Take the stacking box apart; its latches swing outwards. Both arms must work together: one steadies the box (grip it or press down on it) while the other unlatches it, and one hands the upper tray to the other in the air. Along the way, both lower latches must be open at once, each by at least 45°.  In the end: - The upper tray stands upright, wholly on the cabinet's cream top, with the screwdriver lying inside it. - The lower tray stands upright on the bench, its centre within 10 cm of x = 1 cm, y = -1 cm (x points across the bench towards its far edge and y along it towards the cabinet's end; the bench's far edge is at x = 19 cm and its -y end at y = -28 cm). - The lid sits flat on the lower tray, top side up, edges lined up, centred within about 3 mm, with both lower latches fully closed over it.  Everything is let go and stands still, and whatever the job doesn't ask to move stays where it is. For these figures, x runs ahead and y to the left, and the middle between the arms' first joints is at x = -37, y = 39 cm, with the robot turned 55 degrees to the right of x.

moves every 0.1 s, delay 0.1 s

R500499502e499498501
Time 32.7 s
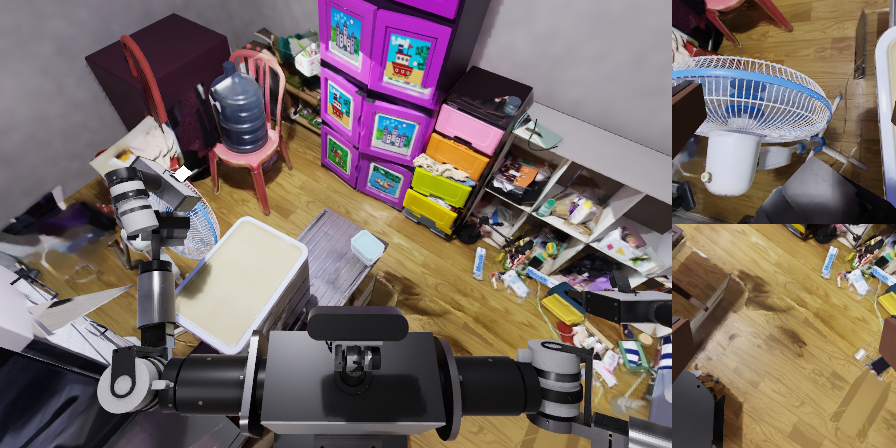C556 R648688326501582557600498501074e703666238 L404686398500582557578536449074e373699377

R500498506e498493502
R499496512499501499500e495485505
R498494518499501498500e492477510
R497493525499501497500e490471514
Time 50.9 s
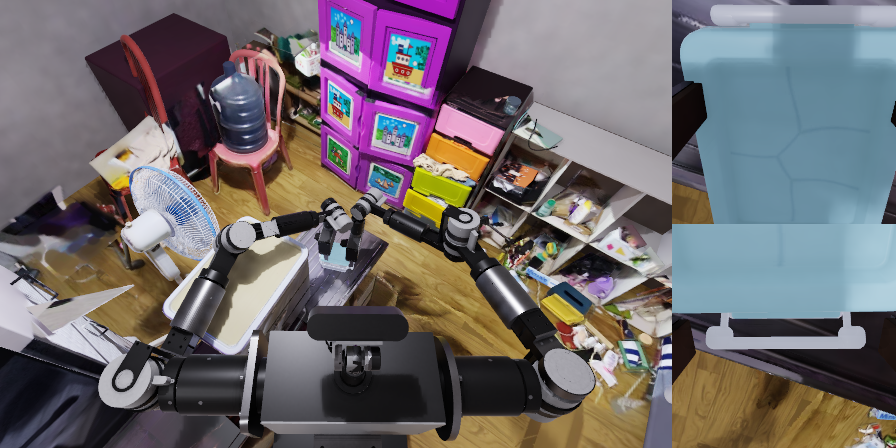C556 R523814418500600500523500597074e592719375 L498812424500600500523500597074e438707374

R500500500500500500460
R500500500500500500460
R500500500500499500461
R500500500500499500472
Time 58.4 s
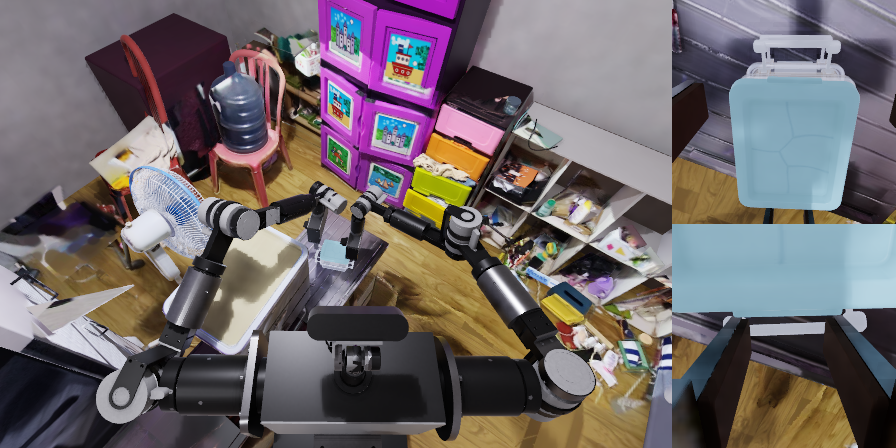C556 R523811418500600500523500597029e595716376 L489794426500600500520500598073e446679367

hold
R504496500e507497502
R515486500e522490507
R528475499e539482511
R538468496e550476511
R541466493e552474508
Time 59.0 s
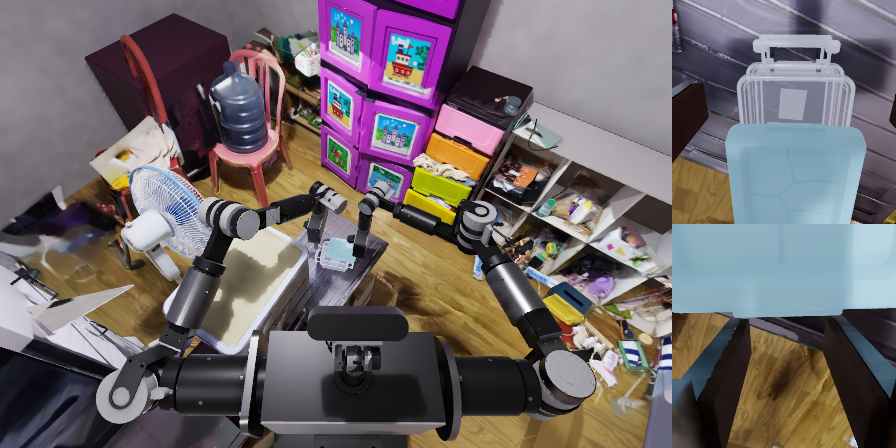C556 R534802416500600500523500597029e605711378 L489794426500600500520500598073e446679367

R537471492e546477505
R524481493e530485502
R510492497e513494500
R502499500
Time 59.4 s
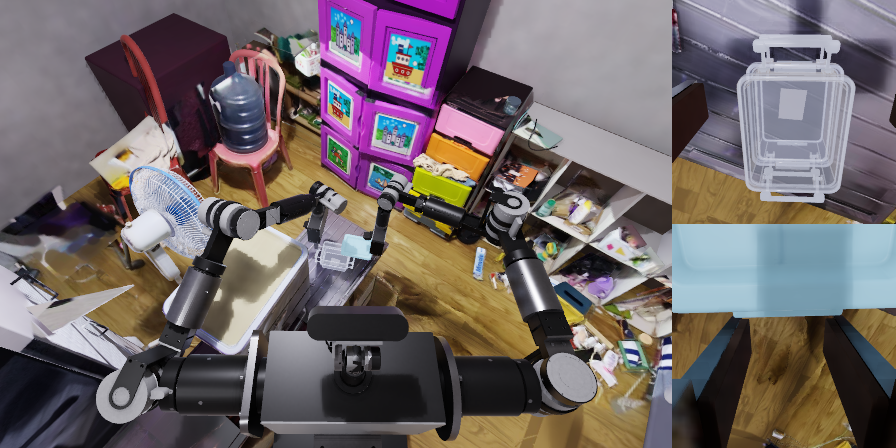C556 R544794413500600500523500597029e619704380 L489794426500600500520500598073e445679367

hold
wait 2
L502508496499500496500e490500505
L507525487495501486500e466507517
L513536476492501476500e441516527
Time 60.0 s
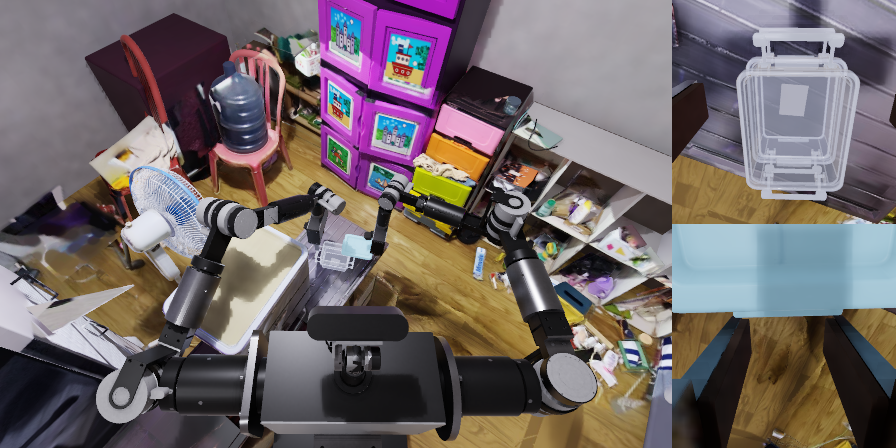C556 R544794414500600500523500597029e619704380 L491799424510599497521501598073e437681370

L518532472493499471500e427523527
L517518476496498472500e430525521
L510507485498498482500e452518511
L502502494498498493500e481508504
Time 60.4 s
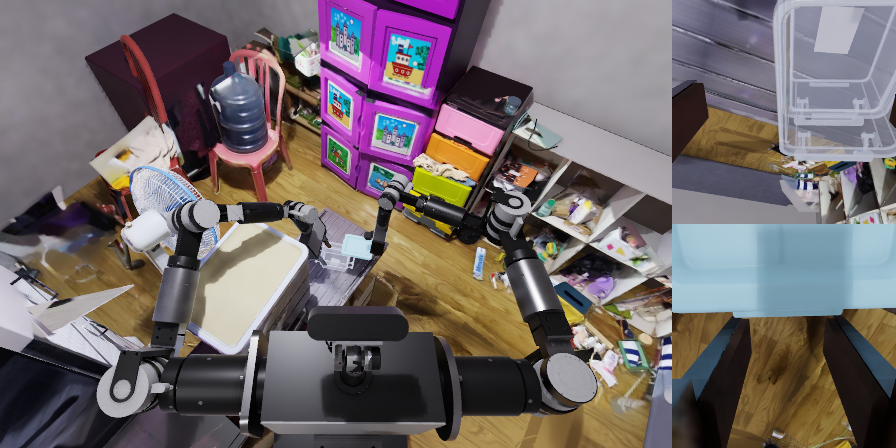C556 R544794414500600500523500597029e619704380 L498808414545589491520500598073e416688378

hold
hold
hold
hold
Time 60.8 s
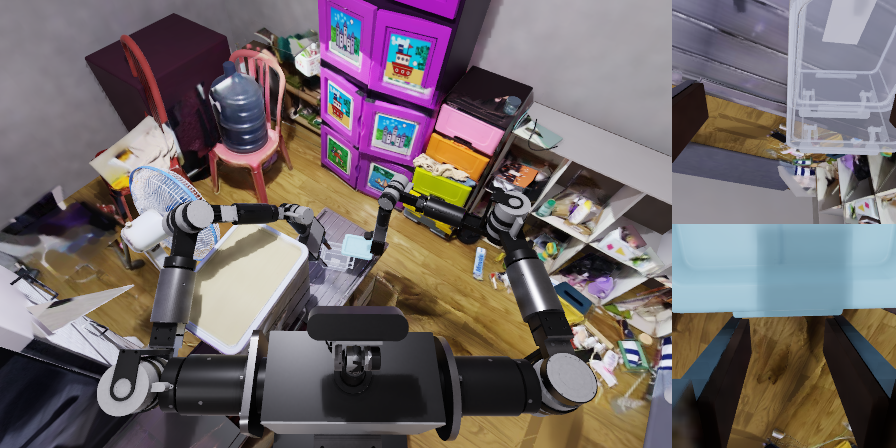C556 R544794414500600500523500597029e619704380 L498808414546588491519500598073e413691379

L500509500e504505501
L500526500e508517502
L500529499e509520502
L500515498e504510501
L500504499
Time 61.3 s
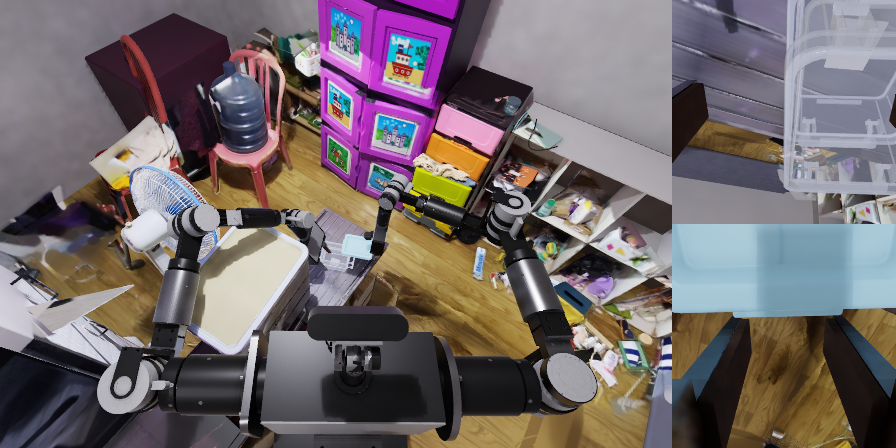C556 R544794414500600500523500597029e619704380 L498817414546588491519500598073e415695380

hold
hold
hold
L500500500500500500460
L500500500500500500460
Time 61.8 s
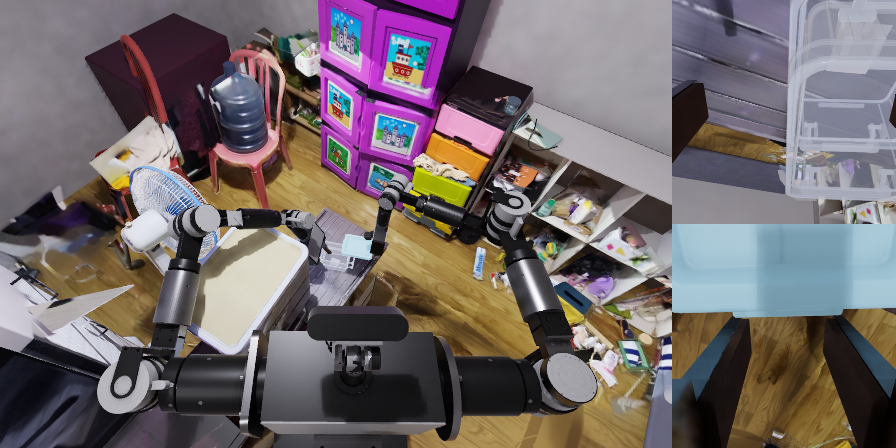C556 R544794414500600500523500597029e619704380 L498817414546588491519500598052e414696380

L500500500500500500460
L500500500500500500461e489509502
L500500500500500500476e486511502
L500500500500500500491
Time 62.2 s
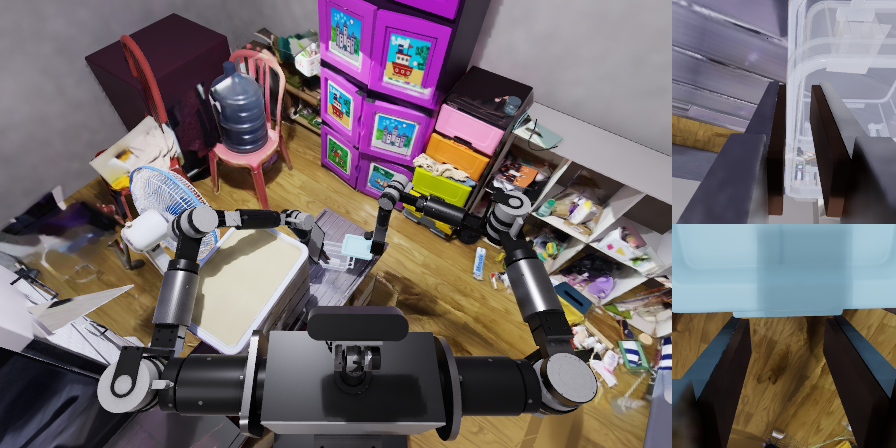C556 R544794414500600500523500597029e619704380 L498817414547588491519500598009e413697380

L500500500500500500491
L500500500500500500491e494505501
hold
hold
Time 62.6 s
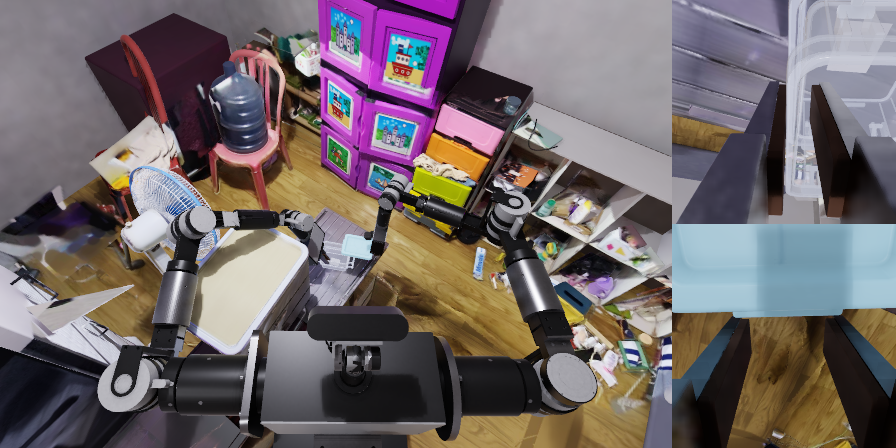C556 R544794414500600500523500597029e619704380 L498817414546588491519500598009e411698380

hold
L500497500e504494499
L500491499e513481497
L500489501e515479496
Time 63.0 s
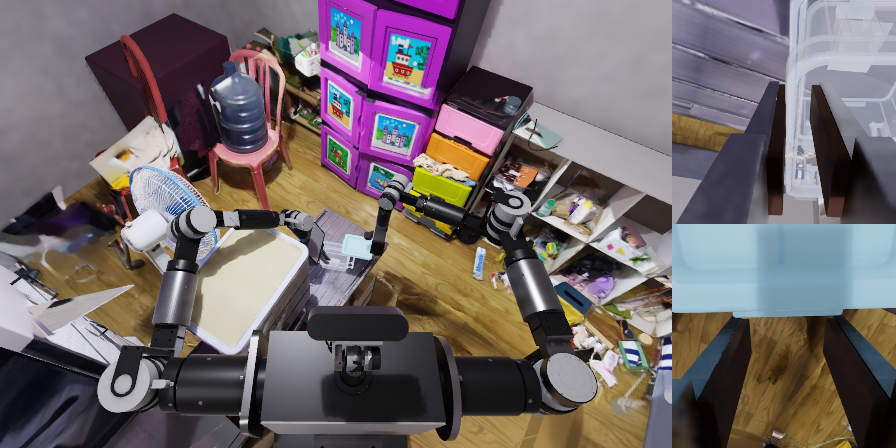C556 R544794414500600500523500597029e619704380 L498815414547588490519501598009e413696380

L500494502e507490498
L500498501
hold
hold
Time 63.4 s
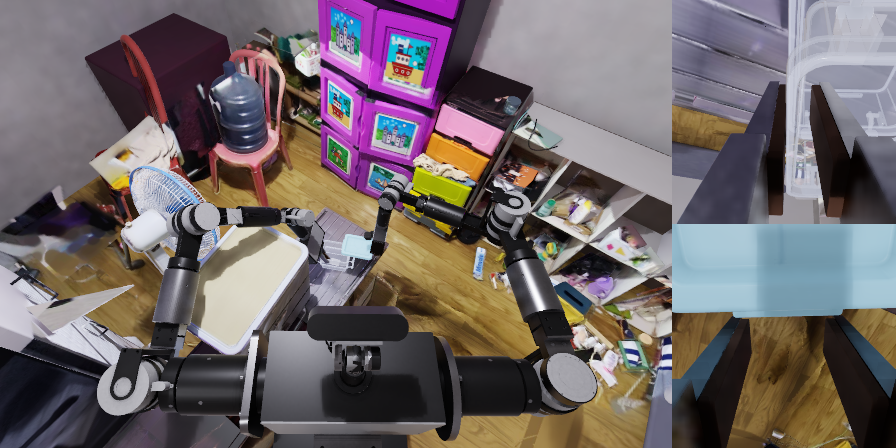C556 R544794414500600500523500597029e619704380 L498814414546588491519500598009e416692379

hold
hold
hold
L500499505e500502500
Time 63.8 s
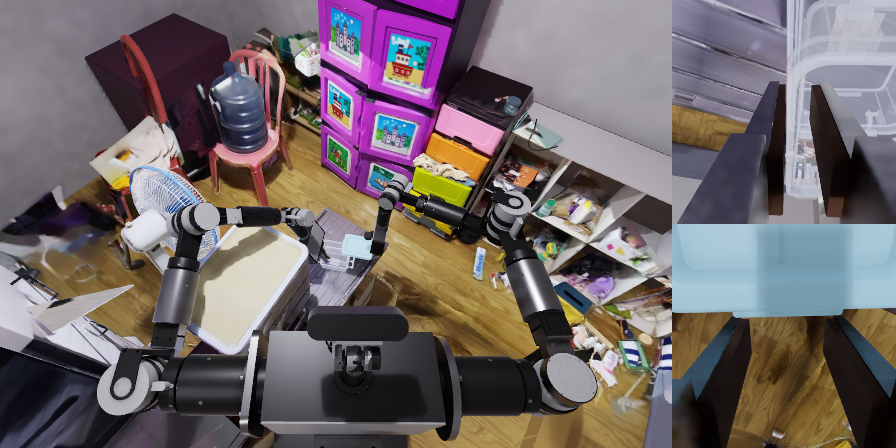C556 R544794414500600500523500597029e619704380 L498814414546588491519500598009e415693379

L497495518501501500491e498507501
L492490532e494513502
L484486542501501499491e492518503
L476485546e491521503
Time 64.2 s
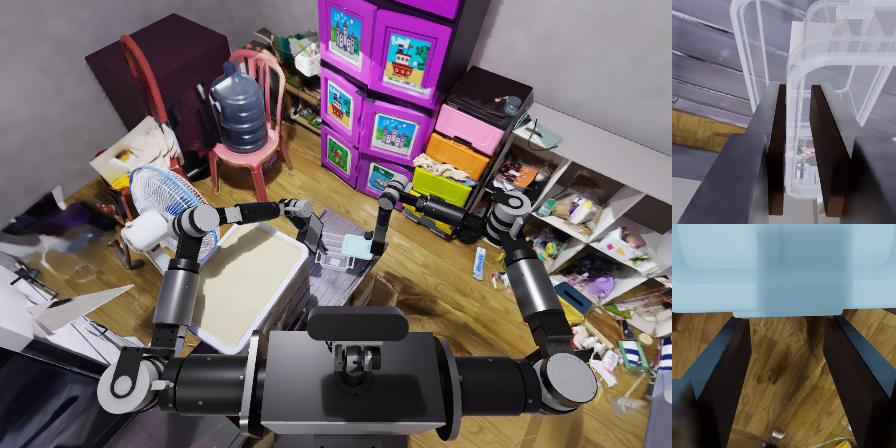C556 R544794414500600500523500597029e619704380 L494810426546588491521499598009e413697380

L469486544e491522502
L466489538500499501491e492521501
L469492528499498501491e493518501
L480496516e496511500
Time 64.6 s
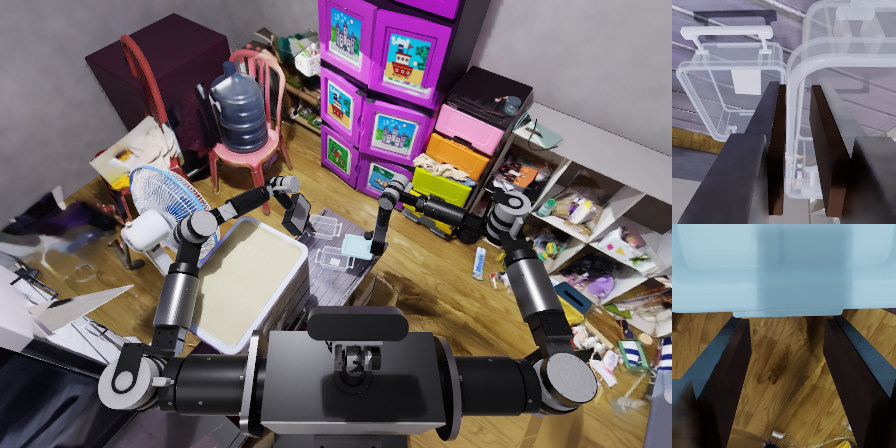C556 R544794414500600500523500597029e619704380 L480804442546588491520500598009e410705381

L492499506e498504500
hold
hold
hold
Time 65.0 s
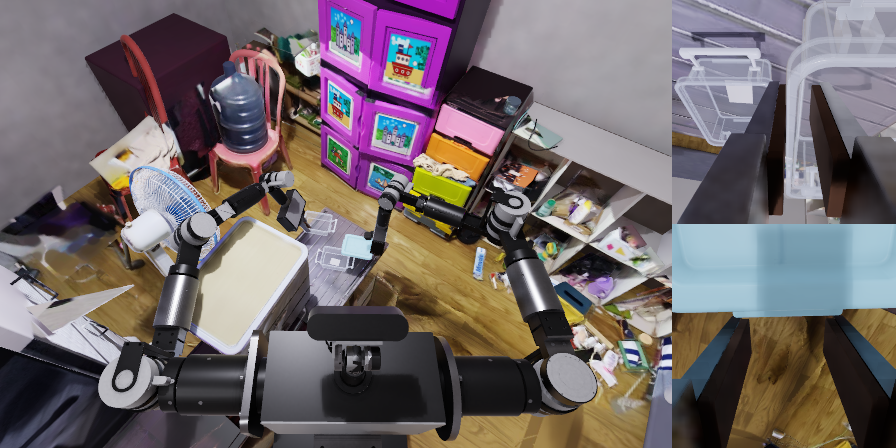C556 R544794414500600500523500597029e618705380 L478804444546588491519500598009e409707381

hold
R497504500e496502500
R490517501499499500490e484507499
R481532502497499499490e469513498
R474541504497500499490e457518495
R469543505e452520492
